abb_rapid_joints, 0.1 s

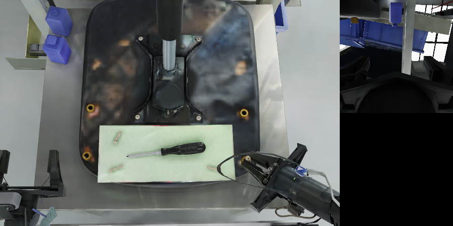R joints -13 41 -16 61 57 87, 175 -172 98, 55 61 -58, 75 -67 0, 7. L joints -1 0 4 1 4 -2, 188 290 127, 100 -2 -5, 2 100 -3, 86. Camera 27 3 919, 30 0 -95, -2 -100 0
T_ROB_R: MoveAbsJ [-13.2,41.3,-15.8,61.1,56.8,86.9], vmax, fine, tool0;
T_ROB_R: g_MoveTo 7.2;
T_ROB_L: MoveAbsJ [-1.3,-0.2,3.8,0.9,4.4,-2.5], vmax, fine, tool0;
T_ROB_L: g_MoveTo 85.8;

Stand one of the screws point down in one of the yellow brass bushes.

T_ROB_R: MoveAbsJ [-12.9,41.5,-15.2,61.6,56.1,86.4], vmax, fine, tool0;
T_ROB_R: g_MoveTo 3.6;
